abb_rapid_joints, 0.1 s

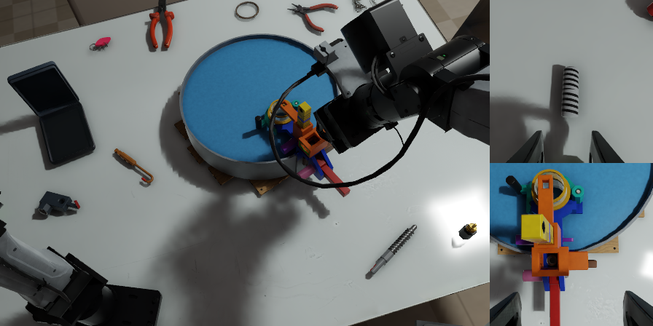R joints 39 88 72 -45 -3 -3, 290 -55 174, 35 33 -88, 69 -73 -1, 68. L joints 64 87 24 18 3 3, 157 602 32, 36 60 -71, 86 -51 1, 31. Camera -88 -1 737, 46 12 -88, 13 -99 -7
T_ROB_R: MoveAbsJ [39.1,88.0,72.0,-45.2,-2.5,-3.5], vmax, fine, tool0;
T_ROB_R: g_MoveTo 68.4;
T_ROB_L: MoveAbsJ [64.1,87.4,23.9,17.9,3.4,3.0], vmax, fine, tool0;
T_ROB_L: g_MoveTo 31.2;

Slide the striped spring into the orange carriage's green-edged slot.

T_ROB_R: g_MoveTo 68.0;
T_ROB_L: MoveAbsJ [63.5,90.3,24.7,19.5,3.2,2.6], vmax, fine, tool0;
T_ROB_L: g_MoveTo 32.1;
